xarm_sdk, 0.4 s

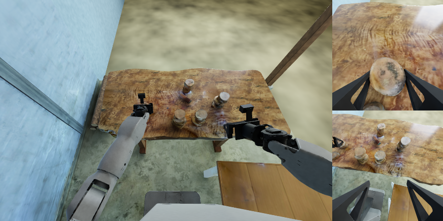R 438 -255 278, 64 10 -76, 18 -98 1, 89. L 675 214 62, 71 6 -70, 9 -100 0, 76. Head 0 58. Camera 161 60 849, 53 0 -85, 1 -100 0
right.set_servo_cartesian([437.7, -255.4, 278.4, 179.1, -40.3, 10.7])
right.set_gripper_position(844)
left.set_servo_cartesian([674.5, 213.7, 62.2, -180.0, -45.2, 5.1])
left.set_gripper_position(722)
head.move(0.0, 58.2)

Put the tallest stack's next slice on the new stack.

right.set_servo_cartesian([436.4, -254.0, 277.1, 179.3, -40.0, 10.6])
left.set_servo_cartesian([674.6, 214.7, 55.8, -179.8, -45.7, 4.5])
left.set_gripper_position(343)
